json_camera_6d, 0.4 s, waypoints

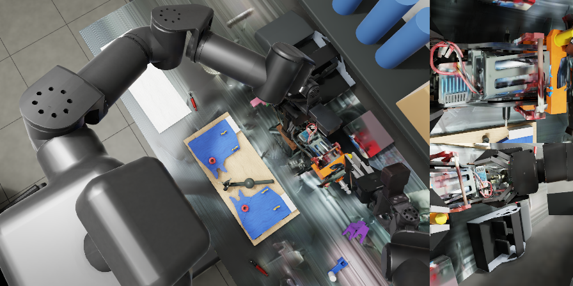R 371 46 824, -24 -65 72, 95 -30 4, 15. L 258 -43 913, 23 51 83, -83 55 -10, 76. Camera 1026, 0 -19 -98
{"right": {"position": [0.371, 0.046, 0.824], "rotation": [-0.195, -0.695, -0.692, 0.952, -0.304, 0.037], "gripper": 0.015}, "left": {"position": [0.258, -0.043, 0.913], "rotation": [0.507, 0.667, -0.546, -0.831, 0.547, -0.103], "gripper": 0.076}}

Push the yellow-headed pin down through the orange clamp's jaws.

{"right": {"position": [0.372, 0.047, 0.830], "rotation": [-0.195, -0.695, -0.692, 0.952, -0.304, 0.037], "gripper": 0.000}, "left": {"position": [0.258, -0.043, 0.913], "rotation": [0.510, 0.665, -0.546, -0.829, 0.550, -0.104], "gripper": 0.035}}
